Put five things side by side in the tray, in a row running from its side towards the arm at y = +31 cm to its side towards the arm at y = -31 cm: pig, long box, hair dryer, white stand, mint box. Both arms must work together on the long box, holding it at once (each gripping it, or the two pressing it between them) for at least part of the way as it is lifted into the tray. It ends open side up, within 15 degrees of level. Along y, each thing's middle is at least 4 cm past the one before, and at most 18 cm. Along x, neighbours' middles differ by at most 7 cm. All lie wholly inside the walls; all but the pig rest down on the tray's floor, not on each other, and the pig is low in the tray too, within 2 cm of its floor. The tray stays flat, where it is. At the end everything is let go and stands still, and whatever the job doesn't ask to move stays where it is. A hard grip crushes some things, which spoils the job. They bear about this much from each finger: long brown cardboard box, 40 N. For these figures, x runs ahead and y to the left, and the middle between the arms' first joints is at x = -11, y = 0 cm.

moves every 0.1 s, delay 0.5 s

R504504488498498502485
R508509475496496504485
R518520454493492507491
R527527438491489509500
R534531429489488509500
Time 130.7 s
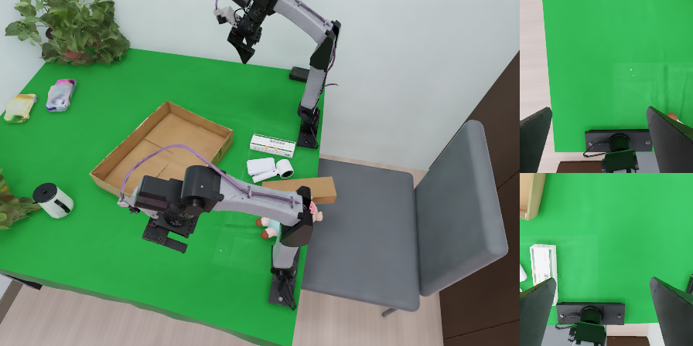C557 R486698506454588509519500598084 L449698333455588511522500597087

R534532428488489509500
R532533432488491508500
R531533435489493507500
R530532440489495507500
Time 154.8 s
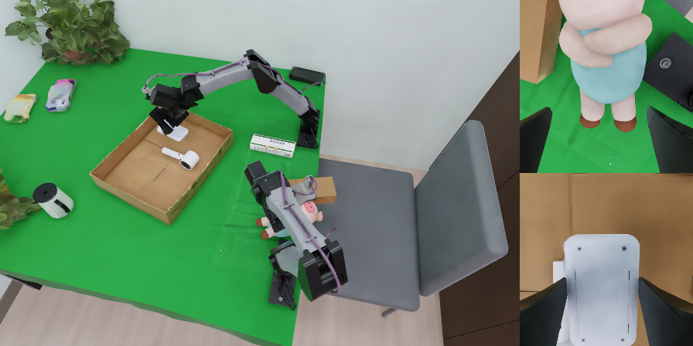C557 R411749465441576527549506587065 L515743368538589525536511407087

R500516500 L501513499498498499500
R500528500501500495490 L502524498495497498500
R501541500502500493490 L502532498493496497500
R501552500502500491490 L501535497492496496500
R501563500502500489490 L501535496491497496500
R503562501502500489490 L501526496493498497500
R503553500502500491490 L501519497495498498500
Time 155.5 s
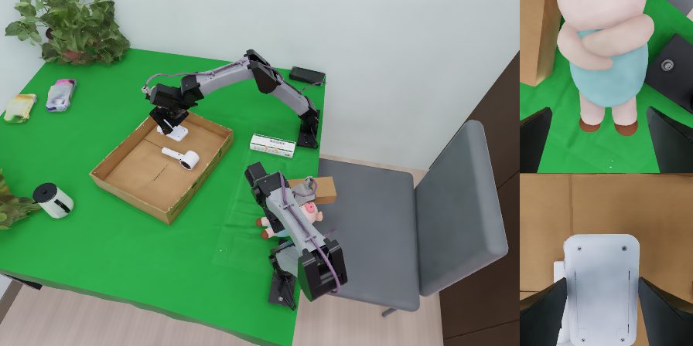C557 R411749465441576527549507587065 L515748368538589525536511407087

R503539500501500493490 L500509498497498499500
R504533500501500494490 L500504498497498499500
R504532500501500494490
R504532500501500494490
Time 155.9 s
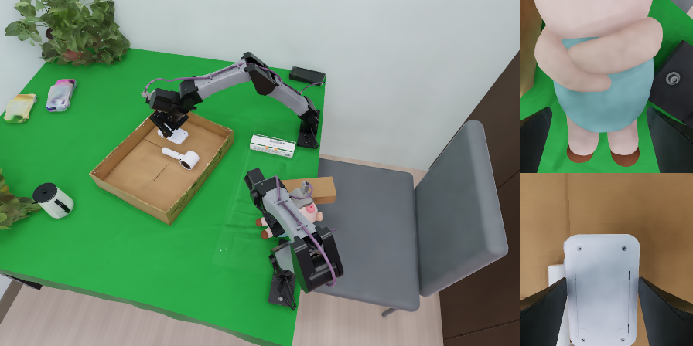C557 R411758465445578528549503587065 L515759368541589519537502407087

R504532501501500494490
R504532501501500494490
R505529501501500494490
R504519500501500496490
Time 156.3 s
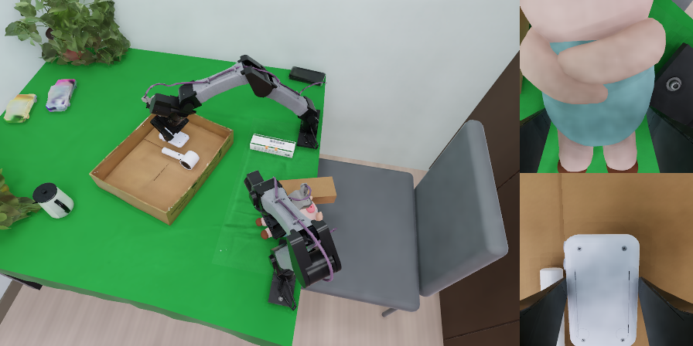C557 R410759465445578528549504587065 L515761368541589517538501407087

R502507500
hold
hold
hold
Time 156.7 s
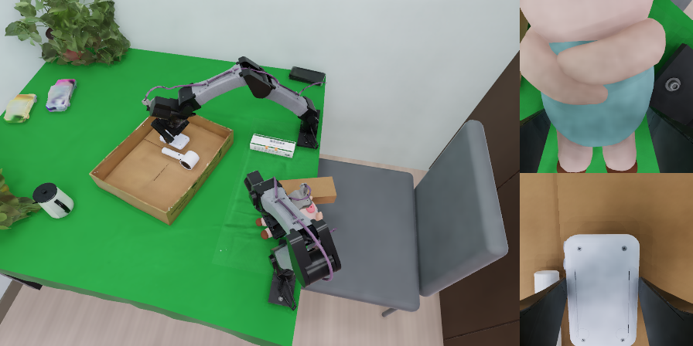C557 R411765465448580529549501587065 L515761367542589517538500408087

R500499500500500500514 L499499500501500501468
R500499500500500500508 L499499500501500501468
R500499500500500500506 L499499500501500501477
L499499500501500501479
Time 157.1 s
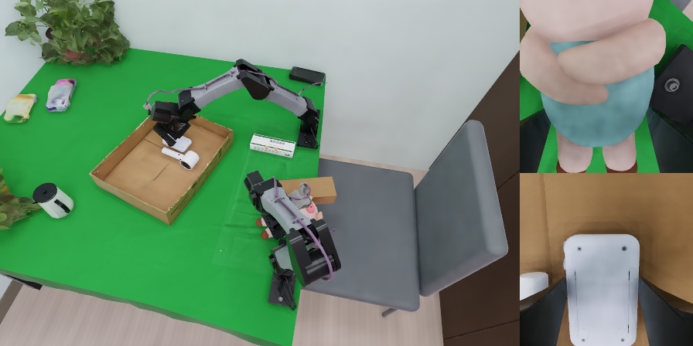C557 R412767465449581529549500587065 L515761367542589517539499408087

L499499500501500501479
L499500500500500501479
hold
hold
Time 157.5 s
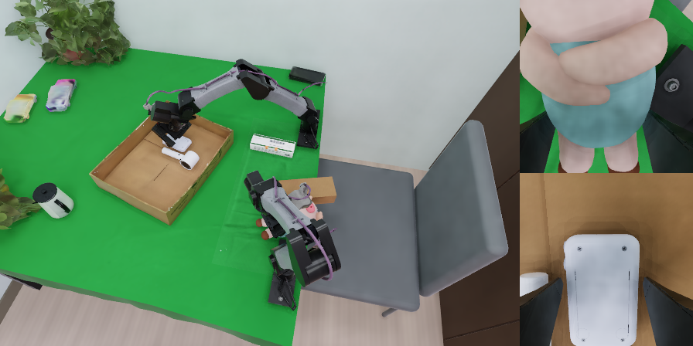C557 R412767465449581529549500587073 L515761367542589517539499408077

hold
R497476499499500504500
R495454499498500509500
R512441494496497509500 L499484503504500501490
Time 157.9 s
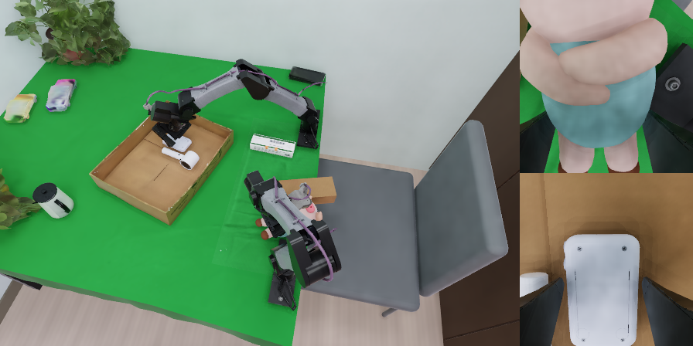C557 R412767465449581529549500587073 L515761367541590517539500408077

R528431490494493509500 L497469505507500503490
R549439484493489506500 L497448505512500505490
R562456477494485502500 L497434507515500506490
R572476476494483497500 L488430508517495506490
R575487477494482495500 L477431512519489505490
R576491479494483494500 L456448520517477502490
R577490478494484493500 L442464527516469498490
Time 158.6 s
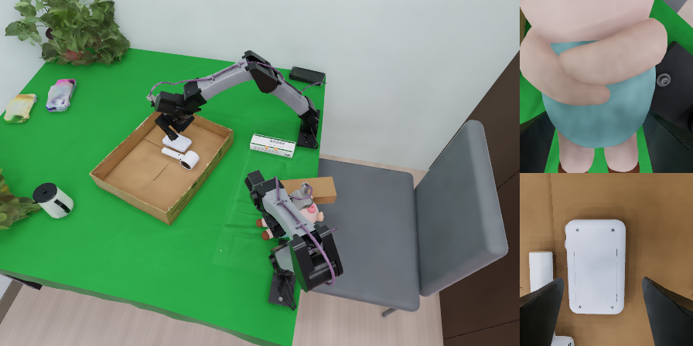C557 R419752465444579525547506588073 L515754366539590520539503408077

R577490471494484493500 L434478528514465495490
R575491467493486494500 L433485527512463492490
R572492462492486494500 L434486525512461491490
R571492460491488493500 L435484524513459490490
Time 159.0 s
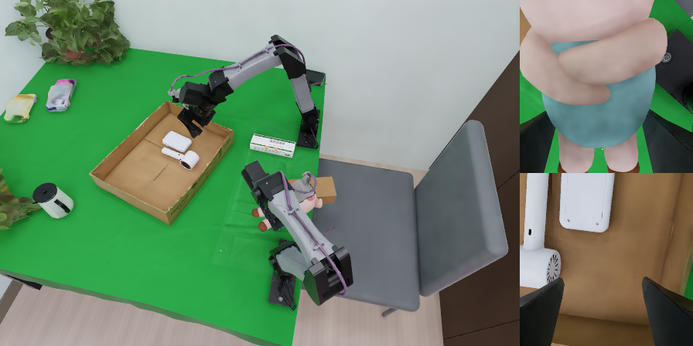C557 R448747459446584512534509594073 L505732368526587542556522420077

R568492456491488493500 L433485522512457490490
R567493453491489493500 L431487519511455490490
R564493450491490493500 L430488518511454489490
R563493448492491492500 L429488516510453489490
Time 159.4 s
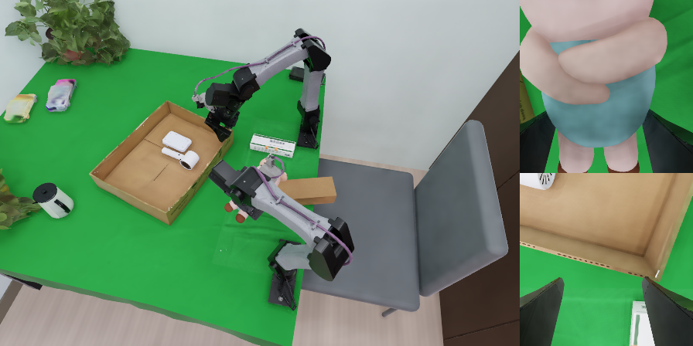C557 R470745450452588501521510597073 L484730375510582556580527447077

R558490444491492492500 L428488515511452489490
R554485439490493493500 L427488514511451490490
R550483437490494493500 L425488513512450490490
R550487438492494493500 L423489513512450491490
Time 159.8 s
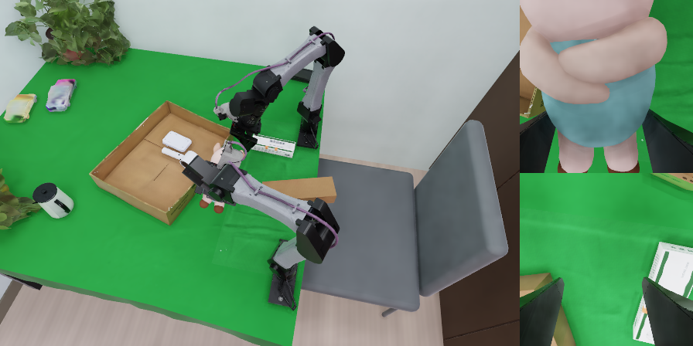C557 R495742433460591488504515599073 L458728384484574565597525495077

R549499444496494491500 L422492513511450491490
R547506448498495491500 L423495512511451492490
R527518467503499493500 L432508511507456492490
R509527483506503496500 L441520508504461491490
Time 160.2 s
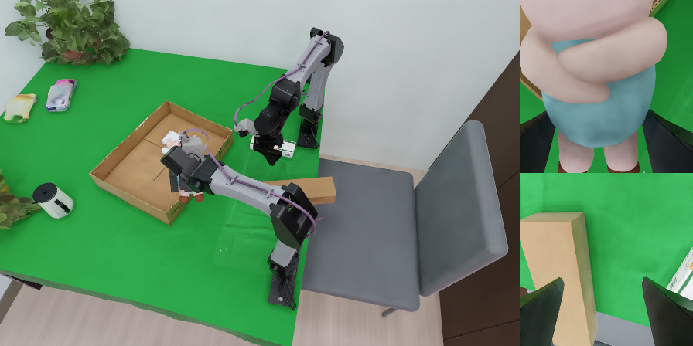C557 R514740415469592477493522597073 L435727391462571560590514540077

R499518492504503498500 L464530504500473492490
R497507494 L482535502498484493490
R497499496 L492519501498492497490
R498499496 L493504502499496501490
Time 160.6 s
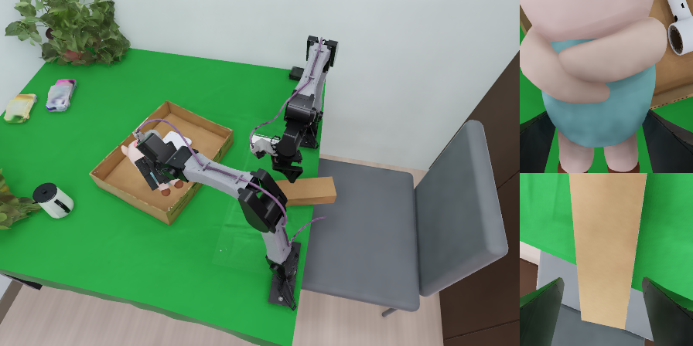C557 R527744402477595477488521597073 L415729397448572546568503573077

R498498496 L493497501500497503490
R498498496 L493495501500498503490
R498499496 L493496501500498503490
R498498496 L494496501500499503490
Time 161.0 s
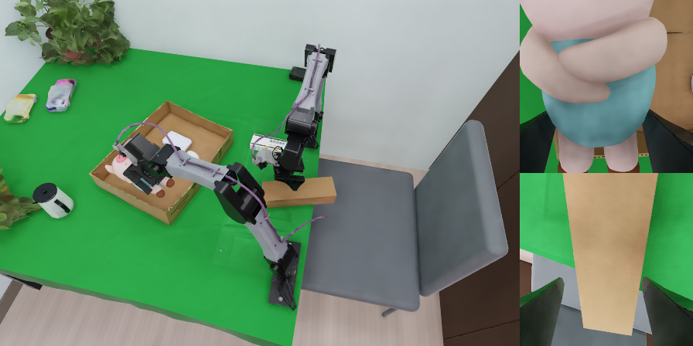C557 R527749401478596482491517598073 L409741398449579534552497586077

R498498497 L494496501
R499497498 L496497501
R499498499 L497497501
L497497501
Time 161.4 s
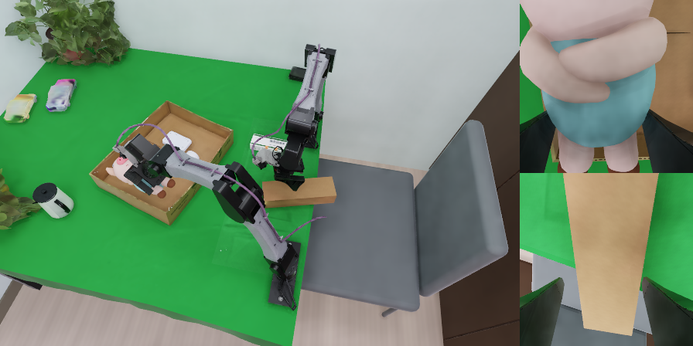C557 R527749401478596482491517598073 L409741398448579533550497586077

L498498501
L498499501
hold
hold
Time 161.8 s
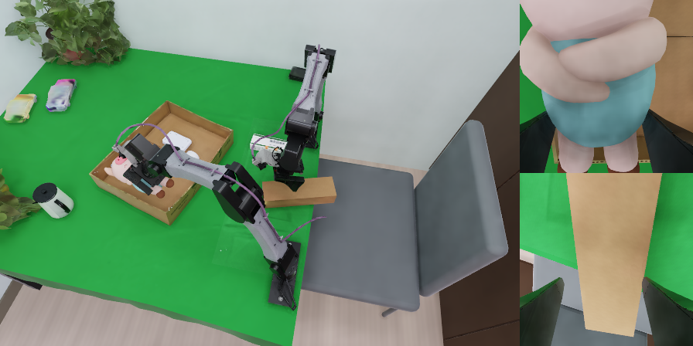C557 R526749400478596481491517598073 L408741398446578532550498587077

hold
hold
hold
R499504500501500500514
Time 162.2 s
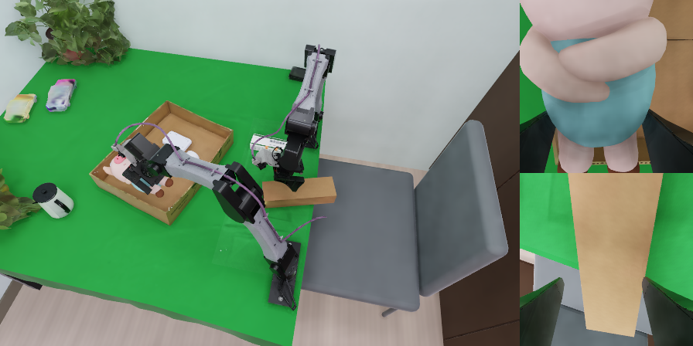C557 R526749400478596481491517598073 L407740398446577533550498587077

R497508499502500500514
R498517499504500499509
R498524500506500498500
R499523501506500498500
R499519503506500498500
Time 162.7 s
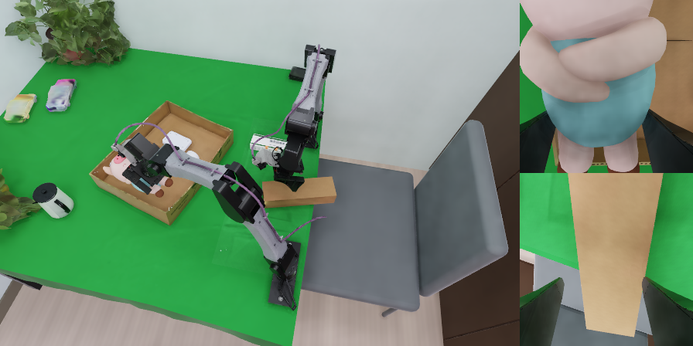C557 R526749400478596481491517598078 L407740398446577533550498587077

R499512503504500499500
R499507503
R499504502
R499503502
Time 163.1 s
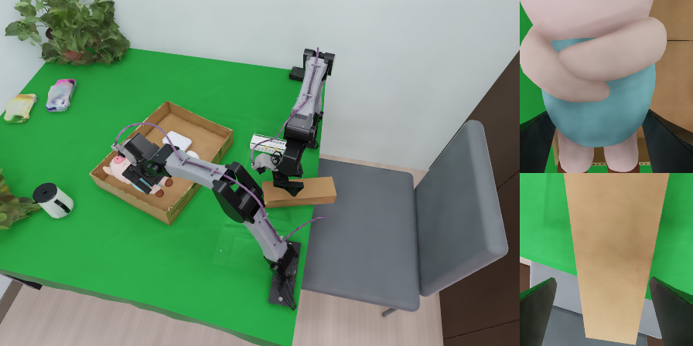C557 R526754399479597485491513599086 L407740398446577533550498587077

R499503502
R499503502
R499503502
R499503502
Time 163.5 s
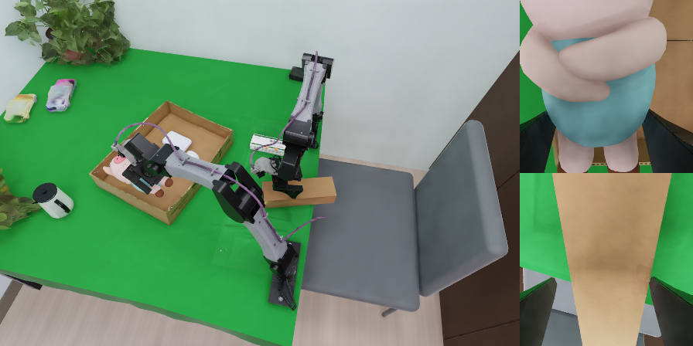C557 R526756399480597488491511599086 L407740398446577533550498587077

R499502502
R500502502
R500501502
R500501502
R500501502
R500501502
R501501501
hold
hold
hold
R501501501
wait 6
R501504502501500499500 L500507500499500499490
R501507502502500499500 L500513500498499498490
R501512503504500499500 L499525501497500496490
R501515503505500498500 L498534502496500494490
R501519502505500498500 L498537502496500494490
R500522501505500498500 L498535502497500495490
R500523499505500498500 L498525502498500497490
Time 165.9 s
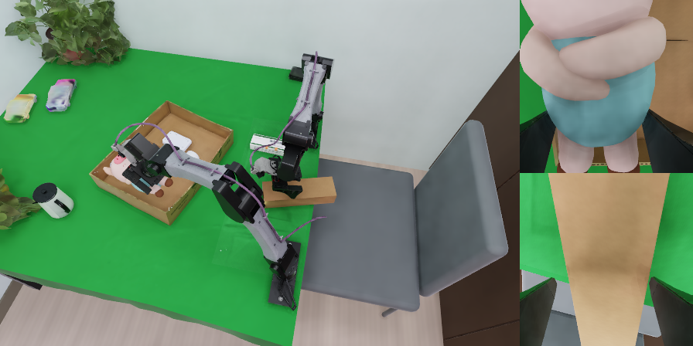C557 R526757400480597489491510599086 L407742398447578532550498587077

R500522499505500498500 L498517502
R500516499503500499500 L499508501
R499510498 L500504501
R500505498 L502503500
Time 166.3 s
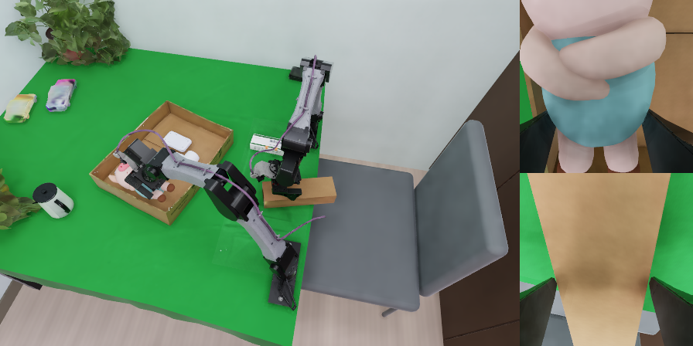C557 R526763400482598494492504600086 L407754398453583529550499587077

R500503500 L502503499
R500502500 L502503499
L502504500
L502504499
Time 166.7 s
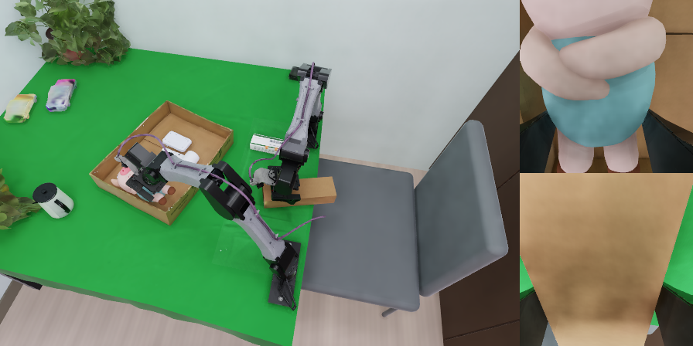C557 R526769400483599499492500600086 L406757399453584528550499587076

L503504499
L503504498
L503504498
L503503499
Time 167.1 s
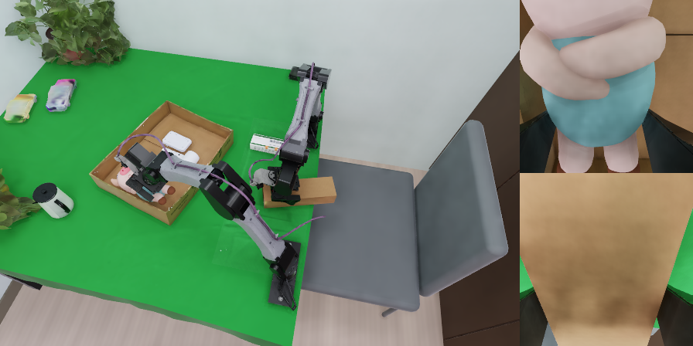C557 R526769400483599499492500600086 L406757399453583529550499587076

L502501499
L501500500
hold
hold
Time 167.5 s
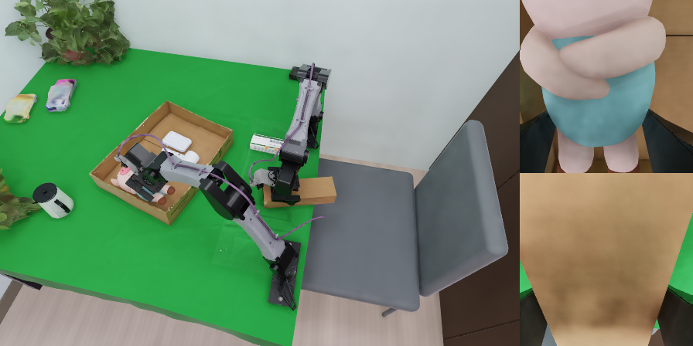C557 R526770400483599499492500600086 L406758399453584528550499587076

R500500500501500500482 L500499500500500500514
R500500500501500500482 L500499500500500500512
R500500500500500500489 L500499500500500500509
R500500499500500500490
R500500500500500500490
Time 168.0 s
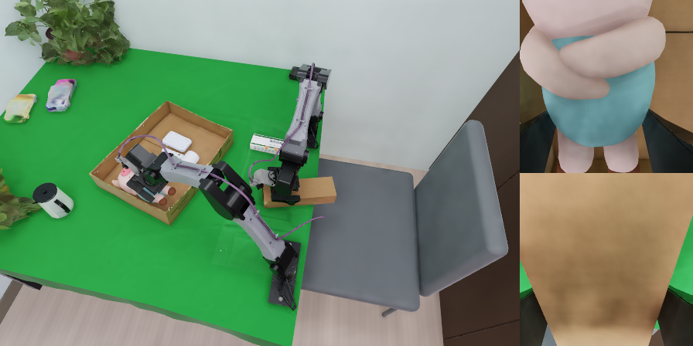C557 R526770400483599499492500600086 L406758399454584528550499587076

hold
hold
hold
hold
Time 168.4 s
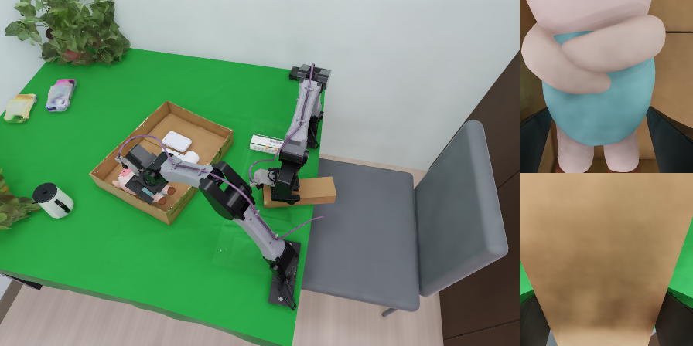C557 R526770400483599499492500600080 L406758399453584528550499587087

hold
R500487500 L500480500502500503500
R500474500 L500462500504500507500
R494452500494502501490 L510448496511500504500
R486433495487503502490 L521439491517501501500
R469430504477509503490 L535447491527503492500
R456437511468513503490 L544460492535504483500
R447450522464516502490 L550477496539506476500
R448463530464515500490 L554485502542508472500
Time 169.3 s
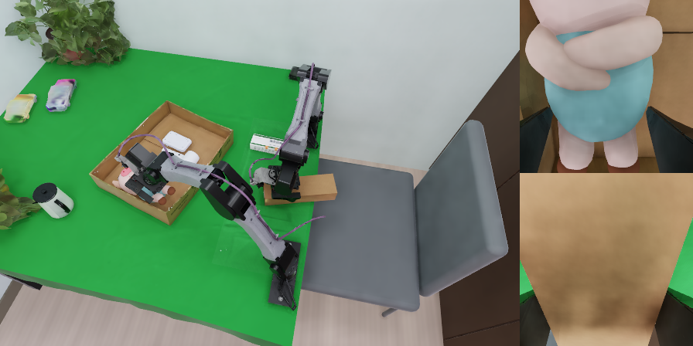C557 R526765404485599504492495600080 L408750398451581531550497586087

R449469529462514502490 L558488506543510470500
R452471527461512504490 L559486506544510469500
R454471525460512506490 L560484505544511469500
R456472522460512506490 L561482503544511469500
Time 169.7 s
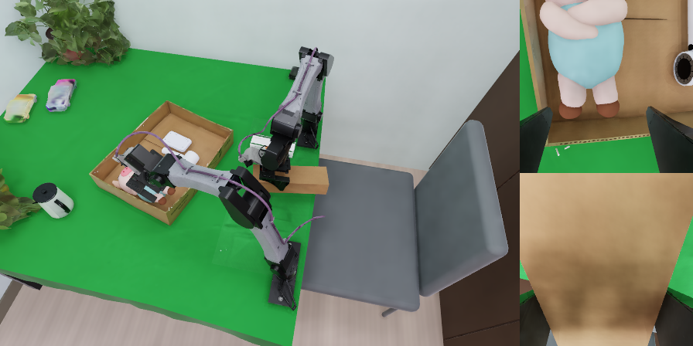C557 R511748407477595480508522597080 L417739393458575551549471582087

R462476520462510507490 L559481502541511470500
R466479518464509507490 L557480500537511470500
R472482515468508507490 L549480500531511472500
R473486514470507505490 L543481498526510474500
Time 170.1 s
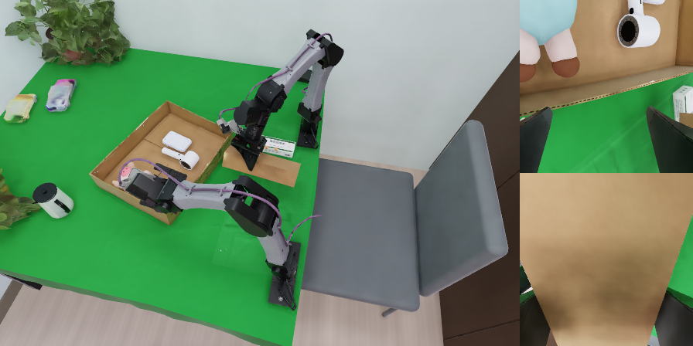C557 R486741418458577452525560576080 L432740392480557579539430560087

R476492513473507504490 L536486497519509475500
R476494514475507504490 L532494495513508473500
R476493515476507505490 L528499497510507474500
R474493516477508506490 L525504499507507475500
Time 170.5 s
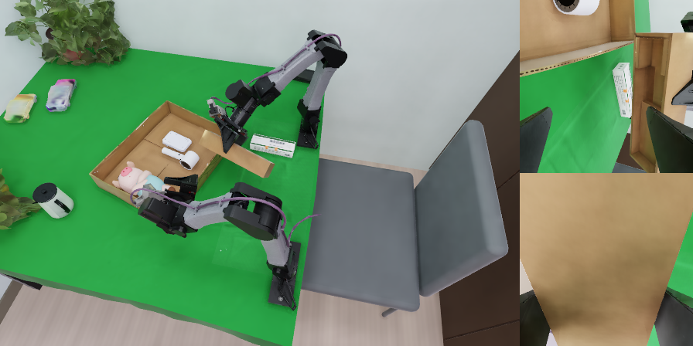C557 R465734427435542437519589541080 L446739394496524597526407524087

R477491513482506505490 L525507502505507472500
R480487509486504505490 L523507506504507475500
R488485505491502504490 L514502515502505478500
R493484503494501503490 L503500520500502481500
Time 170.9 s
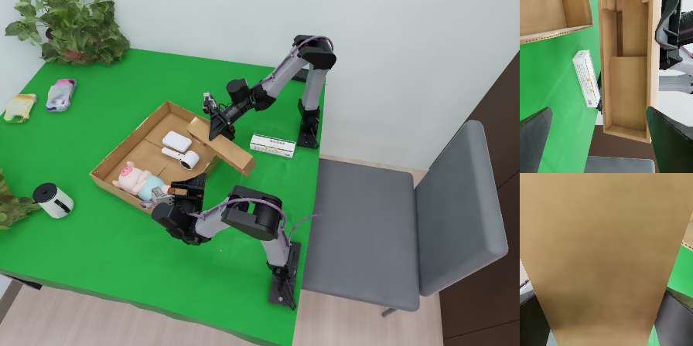C557 R454731432424518438509598518080 L452736394502508600522403507087

R496483502496500503490 L498498515499500488500
R496482502497500504490 L494498508500499494500
R496482501497500505490 L493499503500499497500
R496482501497500505490 L494500502
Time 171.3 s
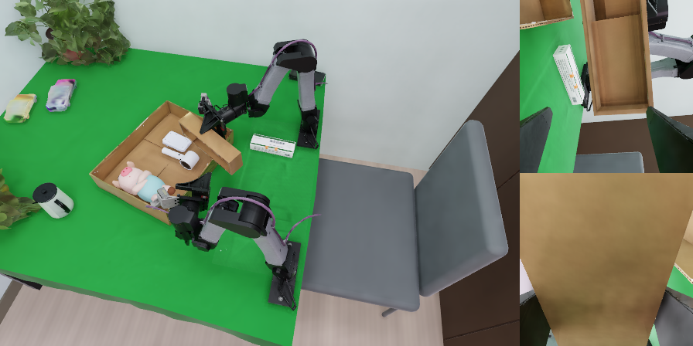C557 R448731435419505441504600504080 L458736397508500600508400499087

R497486501498499504490 L495501502
R499492501 L495501502
R501495500 L497501501
R502496498
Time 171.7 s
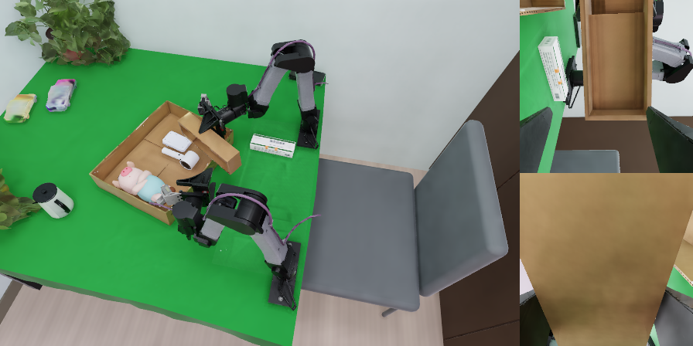C557 R447730436419504441504600502080 L458735400509500600502400500087

R502496498
R502497498
R502497498
R501497499
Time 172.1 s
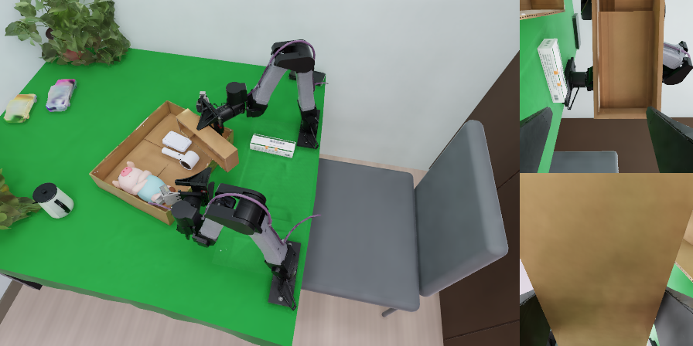C557 R446728437418501442501600501080 L457736400508500600501400500087

R501497499
R501498499
hold
hold
